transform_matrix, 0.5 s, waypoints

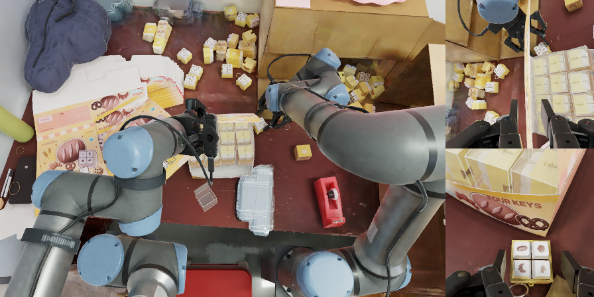R 491 -128 35, -35 54 -77, 84 54 0, 58. L 340 39 311, 57 -35 -74, -81 -10 -58, 25. Camera 20 -16 968, 36 2 -93, 8 -100 1
right matrix: -0.414 0.841 -0.347 0.491 0.644 0.541 0.541 -0.128 0.643 0.001 -0.766 0.035; gripper: 0.058
left matrix: -0.129 -0.808 0.575 0.340 -0.931 -0.102 -0.352 0.039 0.342 -0.580 -0.739 0.311; gripper: 0.025

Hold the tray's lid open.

right matrix: -0.413 0.841 -0.351 0.488 0.644 0.542 0.540 -0.125 0.644 -0.003 -0.765 0.022
left matrix: -0.130 -0.808 0.574 0.340 -0.931 -0.101 -0.352 0.039 0.342 -0.580 -0.739 0.311; gripper: 0.026
